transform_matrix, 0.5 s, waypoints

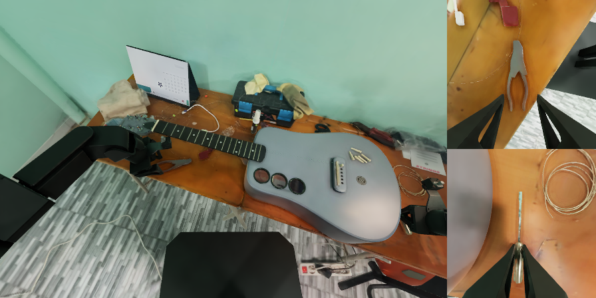R 312 -501 14, 35 -3 -94, -8 -100 0, 14. L 465 240 37, 7 -33 -94, -97 -23 1, 56. Base. Camera 217 28 573, 50 0 -87, 0 -100 0
right matrix: 0.935 -0.078 0.346 0.312 -0.073 -0.997 -0.028 -0.501 0.347 0.001 -0.938 0.014; gripper: 0.014
left matrix: 0.217 -0.974 0.066 0.465 -0.916 -0.227 -0.330 0.240 0.337 0.011 -0.942 0.037; gripper: 0.056
base: 0.000 0.000 0.000

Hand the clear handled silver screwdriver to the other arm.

right matrix: 0.941 -0.080 0.328 0.309 -0.076 -0.997 -0.026 -0.498 0.329 -0.001 -0.944 0.019; gripper: 0.000
left matrix: 0.231 -0.971 0.059 0.465 -0.911 -0.237 -0.338 0.239 0.342 0.024 -0.939 0.047; gripper: 0.057
